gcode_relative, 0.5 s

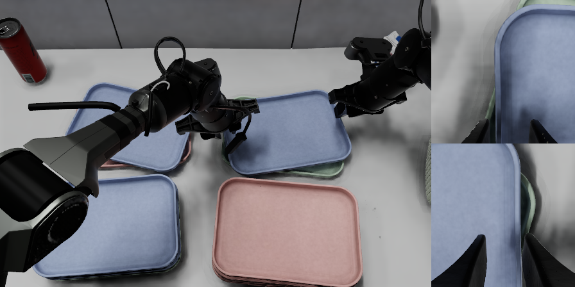R 462 -254 68, 22 27 -94, 15 -96 -24, 23. L 425 -24 65, 23 -20 -95, 15 -96 24, 23. Camera 16 -11 724, 50 1 -87, -1 -100 -1

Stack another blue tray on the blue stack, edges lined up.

T1 G91 G1 X0.9 Y-0.9 Z-17.2 A0.0 B0.0 C-0.4 S24.1
T2 G91 G1 X1.2 Y-0.5 Z-15.4 A0.0 B0.0 C0.0 S23.9
